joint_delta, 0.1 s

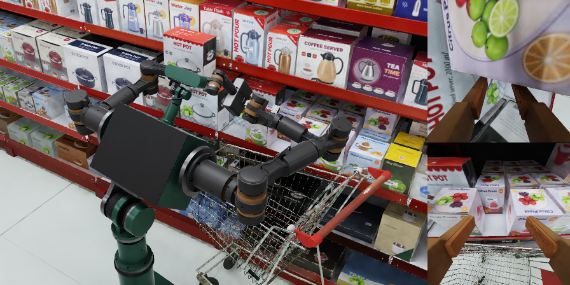R joints 41 76 13 -107 33 94 79, 697 -139 228, 87 9 -48, 10 -100 0, 56. L joints -50 90 6 -73 -68 69 9, 782 69 159, 58 -15 -80, -81 -8 -58, 26. Base. Head 0 30. Camera -733 -980 1237, 64 53 -56, 64 -77 0

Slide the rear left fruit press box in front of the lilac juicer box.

R500500500500500500500501 L504508497512499485505498 B500500500
